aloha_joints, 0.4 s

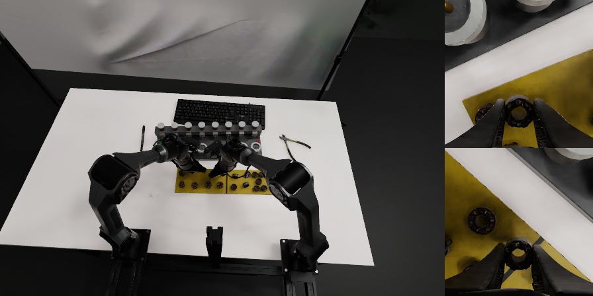R joints 43 118 -76 -1 44 -1, 308 -16 49, 13 12 -98, 68 -73 0, 24. L joints -32 107 -57 0 37 -12, 306 125 50, 17 -6 -98, -34 -94 0, 25. Camera -131 -20 983, 50 1 -86, 6 -100 2
[-0.555, 1.863, -1.002, 0.006, 0.647, -0.209, 0.25, 0.754, 2.062, -1.335, -0.010, 0.776, -0.010, 0.25]

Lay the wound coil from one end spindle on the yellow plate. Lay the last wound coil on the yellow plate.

[-0.581, 1.858, -0.990, 0.021, 0.644, -0.229, 0.12, 0.775, 2.060, -1.331, -0.021, 0.771, 0.003, 0.12]
